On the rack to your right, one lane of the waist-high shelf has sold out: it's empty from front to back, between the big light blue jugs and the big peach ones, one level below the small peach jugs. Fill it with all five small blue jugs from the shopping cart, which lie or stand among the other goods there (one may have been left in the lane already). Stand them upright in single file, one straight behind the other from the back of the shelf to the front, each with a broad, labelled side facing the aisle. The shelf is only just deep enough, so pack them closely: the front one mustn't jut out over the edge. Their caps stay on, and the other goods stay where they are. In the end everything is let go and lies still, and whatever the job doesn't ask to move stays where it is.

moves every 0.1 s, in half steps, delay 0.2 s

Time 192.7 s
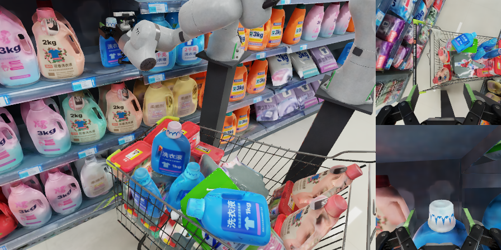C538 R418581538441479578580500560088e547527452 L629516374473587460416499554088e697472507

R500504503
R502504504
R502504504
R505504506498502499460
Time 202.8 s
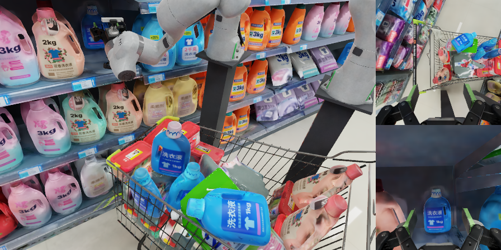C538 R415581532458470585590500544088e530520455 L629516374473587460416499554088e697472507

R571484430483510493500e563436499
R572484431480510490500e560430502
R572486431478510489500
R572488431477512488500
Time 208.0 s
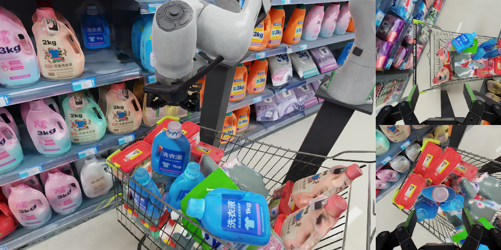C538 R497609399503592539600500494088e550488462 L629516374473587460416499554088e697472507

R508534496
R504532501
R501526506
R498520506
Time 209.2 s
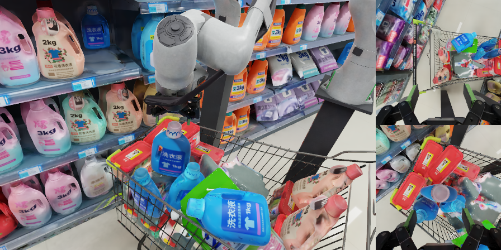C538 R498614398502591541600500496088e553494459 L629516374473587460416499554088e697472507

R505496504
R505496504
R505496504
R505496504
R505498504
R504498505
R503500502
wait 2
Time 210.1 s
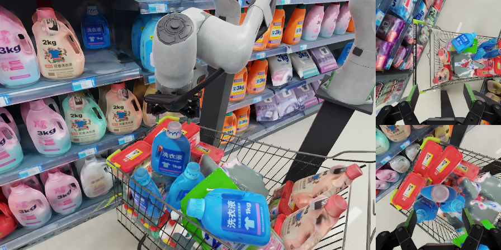C538 R498613399502591541600500495088e553494459 L629516374473587460416499554088e697472507

hold
hold
hold
hold
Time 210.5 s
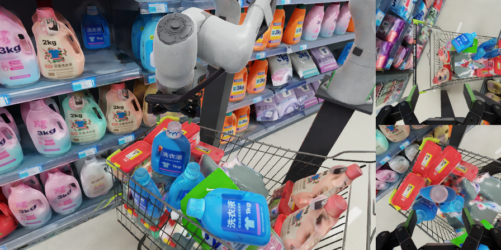C538 R499614399503591541600499495088e553494459 L629516374473587460416499554088e697472507

hold
R498528513505508504500
R498548523508512506500
R498552523508514506500
R495560521507512508500
R494562515505508506500e519552481
R492560511502506507500e523552482
R487554511504504508500
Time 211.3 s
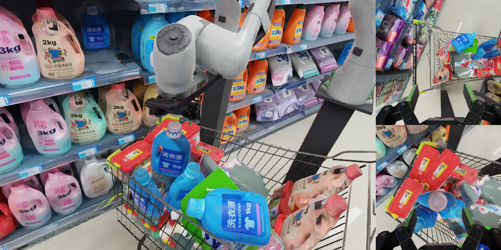C538 R500619404505590544600499490088e553496459 L629516374473587460416499554088e697472507

R483544510503500510500
R485536507503500510500
R486530505501498508500
R486528505501498508500e533540489
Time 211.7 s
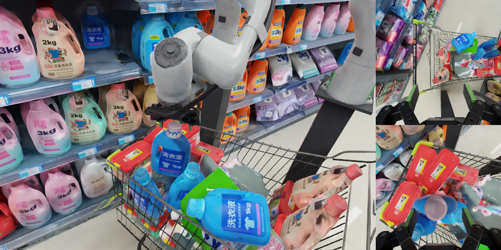C538 R501625406507589545599499487088e554499457 L629516374473587460416499554088e697472507

R486528505501498508500e535542489
R484528505503498510500
R482524504503496510500
R484520501503496510500
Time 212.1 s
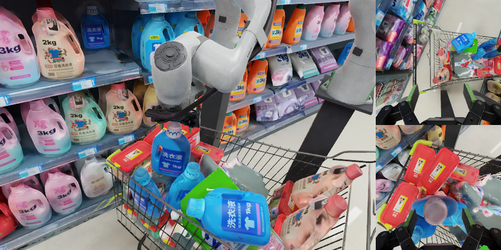C538 R501627407507589544599499486088e555501457 L629516374473587460416499554088e697472507

R484514498501496508500
R482512497500498507500
R482510497500498507500
R482510497501496508500
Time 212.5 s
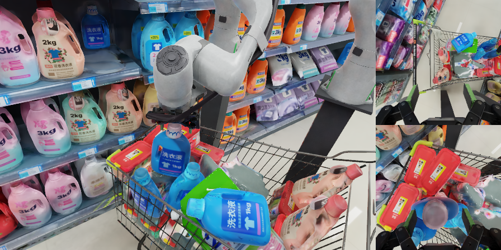C538 R501629407507589545599500486088e557502456 L629516374473587460416499554088e697472507

R487510498502496507500
R492510497502496504500
R496508495
R495504494
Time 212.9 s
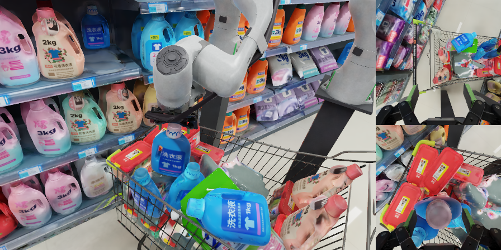C538 R499629408504589545599502487088e558504456 L629516374473587460416499554088e697472507

R495500494
R496496495
R500496497
hold
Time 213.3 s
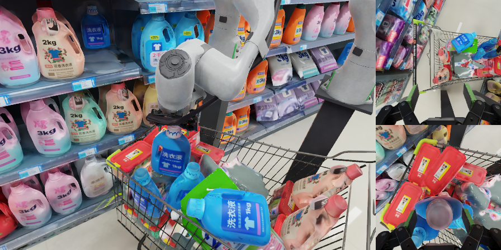C538 R499630407502589545599504489088e559505456 L629516374473587460416499554088e697472507

hold
R503500502
R506500502
R506500502
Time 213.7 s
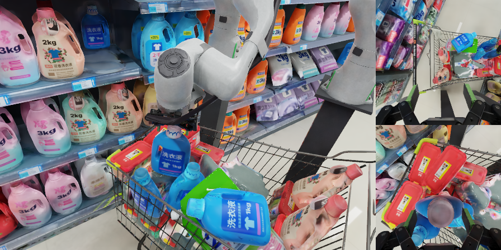C538 R498630407502589545599503488088e559505456 L629516374473587460416499554088e697472507

R507500500
R506502499
R506500499
hold
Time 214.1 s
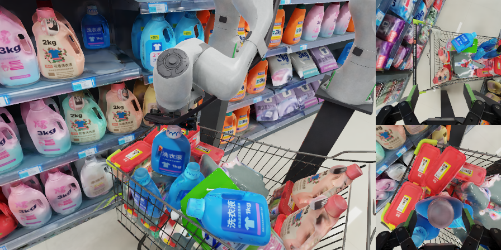C538 R498630407503589546599503488088e558505456 L629516374473587460416499554088e697472507

hold
hold
R500498500499502502460
R500500500499502502460
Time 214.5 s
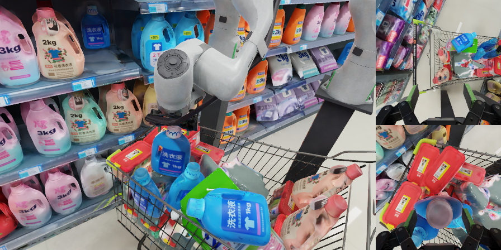C538 R499630407503589546599502488088e558505456 L629516374473587460416499554088e697472507

R500500500499502502460
R500500500499502502460
R500500500499502502460
R500500500499502502460
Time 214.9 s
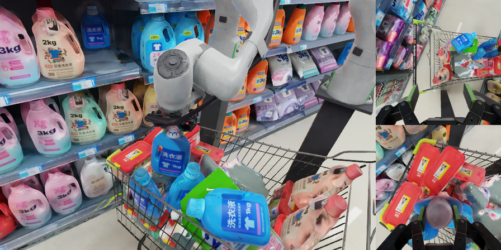C538 R499630407503589546599502488053e558505456 L629516374473587460416499554088e697472507

R500500500499502502460
hold
R500470503
R500440503
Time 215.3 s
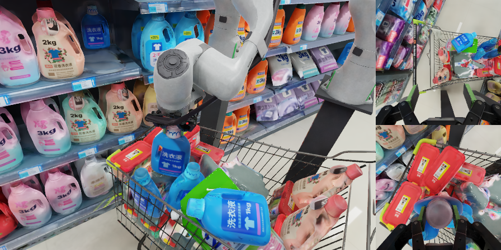C538 R499630407503589546599502488053e558505456 L629516374473587460416499554088e697472507

R502396504498500499490
R504352505e525416533
R503358510e528424530
R503340520504496495490
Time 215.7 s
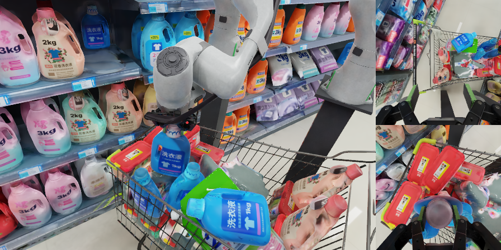C538 R498626406504590544599503486053e559502457 L629516374473587460416499554088e697472507

R499334529504492495490
R480340557509486494490
R478372558510488497490
R465380578512484497490
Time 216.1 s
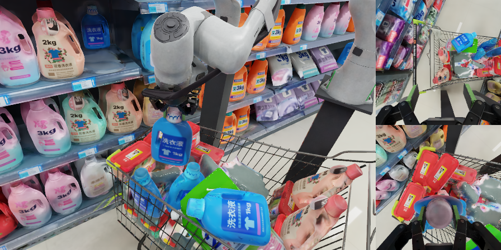C538 R498608406505590544599501487053e561494460 L629516374473587460416499554088e697472507

R460406589515482496490
R453418599517480497490
R450426602517478497490
R449432601517478500490
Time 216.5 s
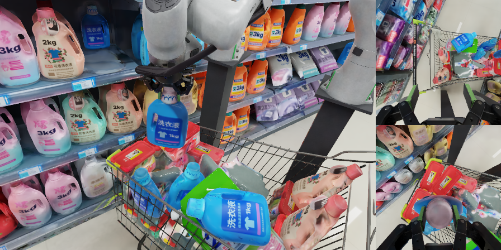C538 R492599416504588548600500492053e561487463 L629516374473587460416499554088e697472507

R448432598514478501490
R449434594514478501490
R447434593514476501490
R447432593514476501490
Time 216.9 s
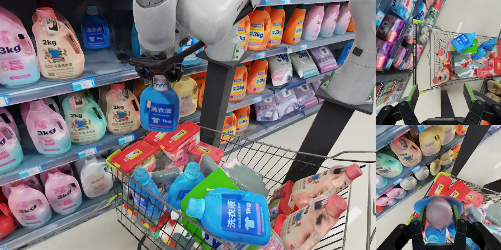C538 R484596429501584554600500499053e561484465 L629516374473587460416499554088e697472507

R446432592513476502490e501444540
R444432590513476502490e499444542
R444432590512478501490
R446432592513478499490
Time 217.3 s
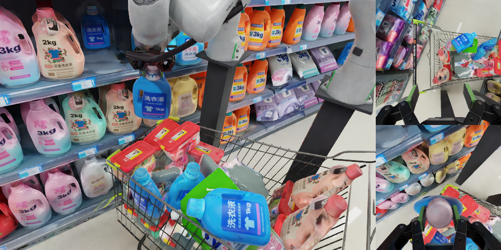C538 R476593442495580560600501507053e561481467 L629516374473587460416499554088e697472507

R444432590513478499490
R444432590513476502490
R442434589513476502490
R442434589515476503490
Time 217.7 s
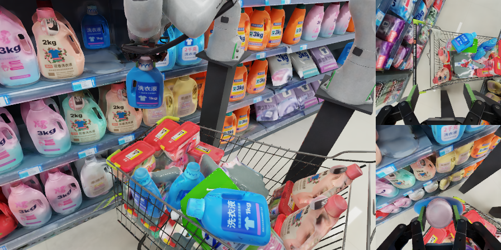C538 R468590454491577563599500515053e560477470 L629516374473587460416499554088e697472507

R442434589515476503490
R441434588515476503490e500458537
R439434587515476503490e497458538
R440434585513478502490
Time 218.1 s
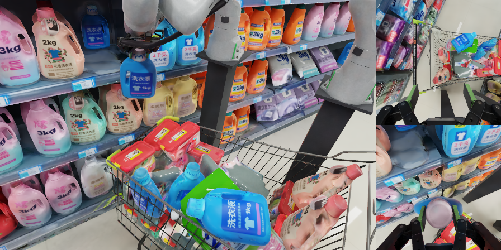C538 R460587467484573567597501523053e560475472 L629516374473587460416499554088e697472507

R440434582513478502490
R455440559510482500490
R457442553509482501490
R459442547510482503490
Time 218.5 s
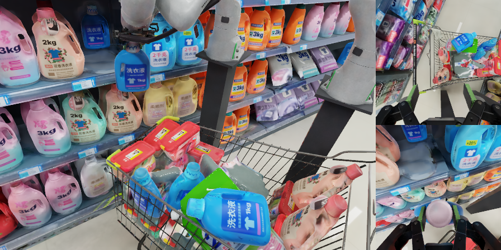C538 R452585479478569569595501530053e559473473 L629516374473587460416499554088e697472507

R457442545510482503490
R458442541510484503490
R461442536510486503490
R463444530508486503490
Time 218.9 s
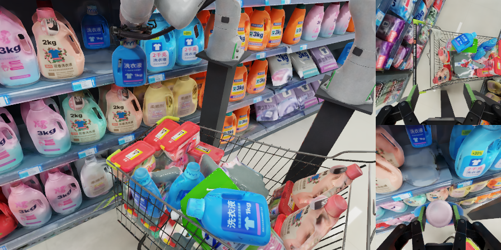C538 R449584486474567570594500534053e559472474 L629516374473587460416499554088e697472507

R466444522508488503490
R469446519508488503490
R468446516508488503490
R468446516508488503490
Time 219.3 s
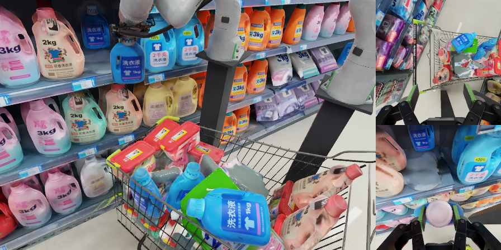C538 R447583490473566570593500536053e558471474 L629516374473587460416499554088e697472507

R467444518508488503490
R468444516508490503490
R472444512508490503490
R472446507506490502490
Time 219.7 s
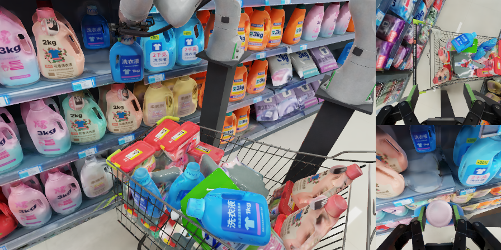C538 R445583492471565570593500538053e558471474 L629516374473587460416499554088e697472507

R475446504506490502490
R476448502506492502490
R476448502506492502490
R476448502506492502490
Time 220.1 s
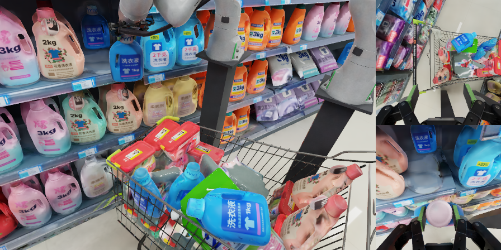C538 R445582492471565570592500538053e558471475 L629516374473587460416499554088e697472507

R479452502506494502490
R486464502
R494478501
R500490500
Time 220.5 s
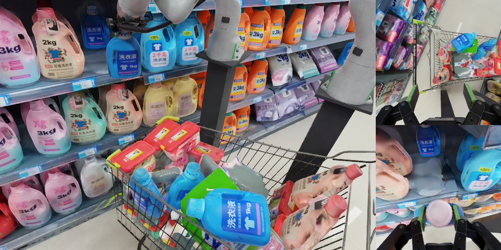C538 R442577493467563570591501542053e559470476 L629516374473587460416499554088e697472507

hold
R498500496
R496500495
R495500496
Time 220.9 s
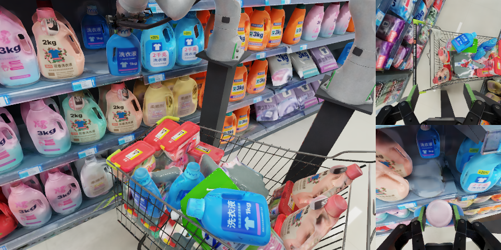C538 R443576493468563571591500541053e559469477 L629516374473587460416499554088e697472507

R497500498
hold
hold
R499504502
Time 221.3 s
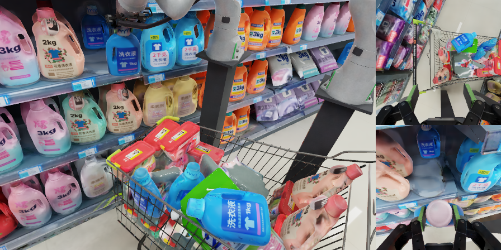C538 R442576492468563571591500541053e559469477 L629516374473587460416499554088e697472507

R497502500
R496502502
R495500504
R495500504
R496500502
R496500502
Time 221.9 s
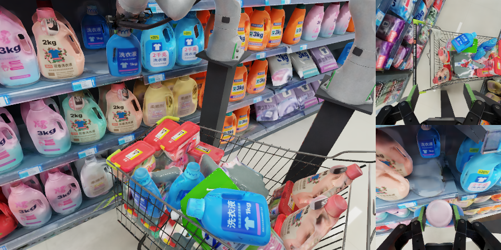C538 R443576492468563571591500541053e559469477 L629516374473587460416499554088e697472507

hold
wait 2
R482496524516498509490
R468494551531496515490
R454494573545496523490
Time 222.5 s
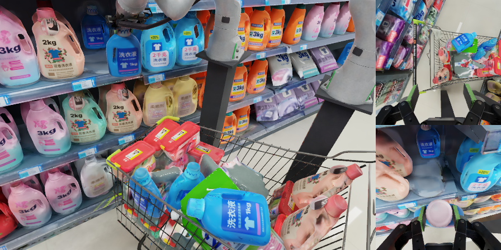C538 R442576493468563571591499541053e559471475 L629516374473587460416499554088e697472507

R446492587553496529490
R441490591556494531490
R438488591557492534490
R438484588557492534490
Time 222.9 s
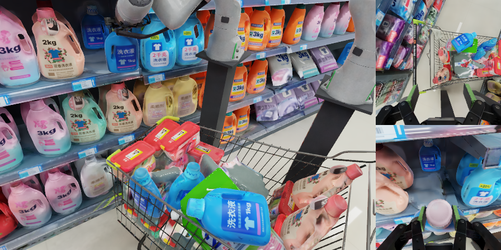C538 R437575504462543582590498543053e559481468 L629516374473587460416499554088e697472507

R440480590557492534490
R441476588555492533490
R442472589555492533490
R443470592554494532490
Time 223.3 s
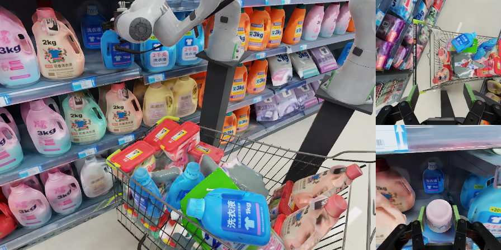C538 R429576516455515588589499545053e558502457 L629516374473587460416499554088e697472507

R443466595554494532490
R444466598544494527490
R444464598537496524490e441602499
R448462598531496522490e430570504
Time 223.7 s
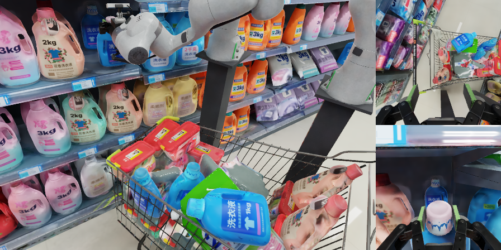C538 R420576527453487587588498548053e553523453 L629516374473587460416499554088e697472507

R451462601518500516490
R457464603509504511490
R460466602503504510490
R461462601503504510490e425502512
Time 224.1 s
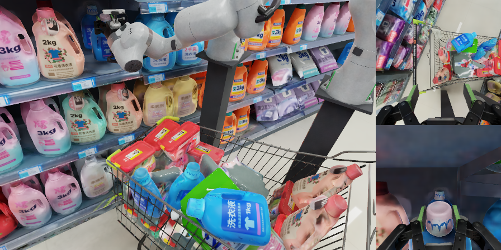C538 R411576539451473583587497550053e542536454 L629516374473587460416499554088e697472507

R460458599505502511490e424500516
R460458602505502511490
R461460605503504510490
R463458602503504510490e430510525
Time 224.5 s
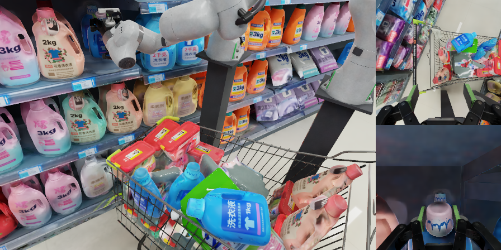C538 R403577551451471582587497550053e530538456 L629516374473587460416499554088e697472507

R467458592506502509490e438510524
R476458577503502510490
R484460565503502510490
R490458555503502510490
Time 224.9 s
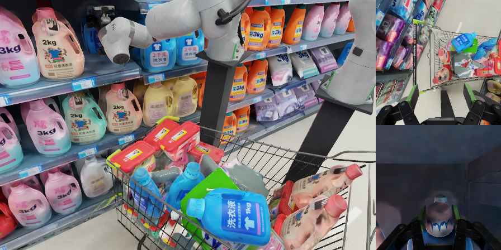C538 R395577563452469582587497550053e519540460 L629516374473587460416499554088e697472507

R496458546505502511490e476496512
R499456542505500511490e479490509
R502456541503502510490
R509456541503506510490
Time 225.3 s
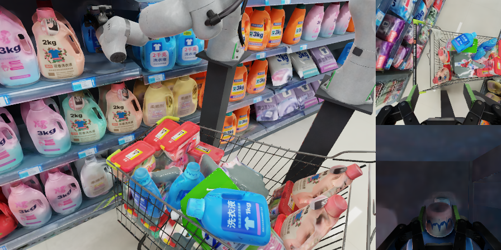C538 R391577568451468581586497551053e513541463 L629516374473587460416499554088e697472507

R512456541502506511490
R515456541502506511490
R515456541502506511490e482476507
R516454536503506510490e488476503
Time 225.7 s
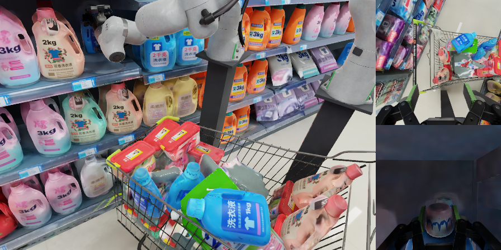C538 R389578570451468581586497551053e510541465 L629516374473587460416499554088e697472507

R521456533502506511490
R525458530500508510490
R530460527499508509490
R530460527499508509490
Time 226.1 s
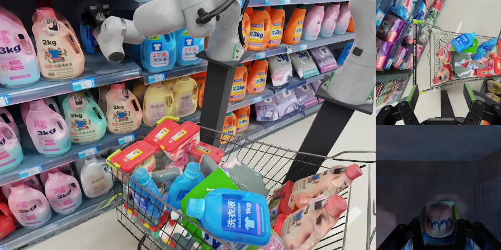C538 R387577571451466580586496551053e508541466 L629516374473587460416499554088e697472507

R530460527499508509490
R530464527497508508490
R526470522496506505490
R521478515496506502490
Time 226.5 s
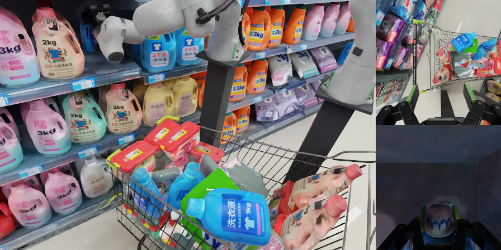C538 R388575573452464580586498551053e508541466 L629516374473587460416499554088e697472507

R514488505
R507498498
R501502491
R497506490
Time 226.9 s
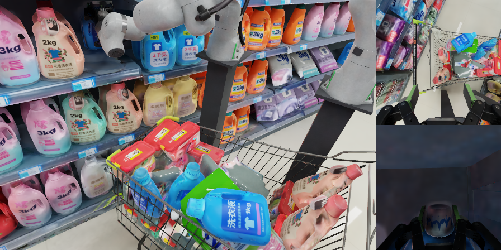C538 R391572576456464582588501548053e507539466 L629516374473587460416499554088e697472507

R495506489
R496506492
R497506498
R497506500
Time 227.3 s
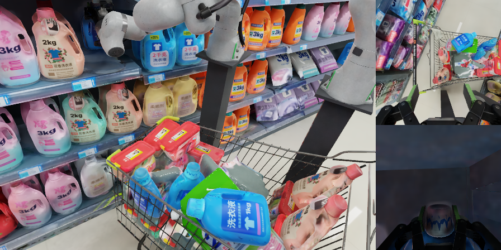C538 R391571575455465582587501548053e508538465 L629516374473587460416499554088e697472507

R499504502
hold
hold
R499516502
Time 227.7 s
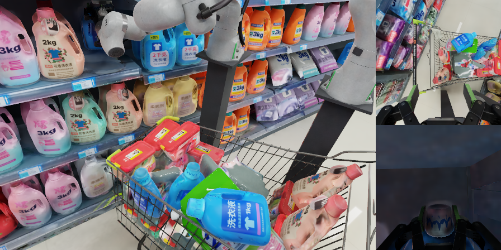C538 R391572575455465582588500548053e508538465 L629516374473587460416499554088e697472507

R499526502
R497532500
R496530502
R493524502e481506513
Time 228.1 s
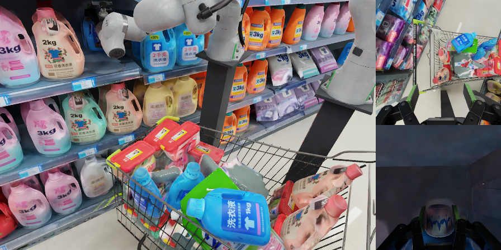C538 R392575574454466582588499548053e508538465 L629516374473587460416499554088e697472507

R490520503502498507490e477506515
R488520503502498507490
R486522505501498508490
R486516502500498507490
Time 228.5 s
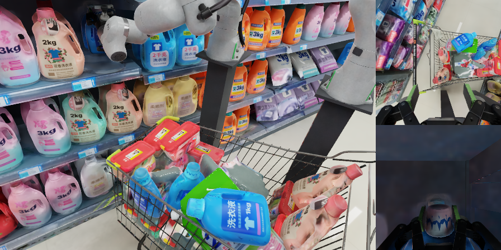C538 R393578574454466582588498548053e508539465 L629516374473587460416499554088e697472507

R486512502500498507490
R487512501e482498511
R489512502e482498511
R489512502
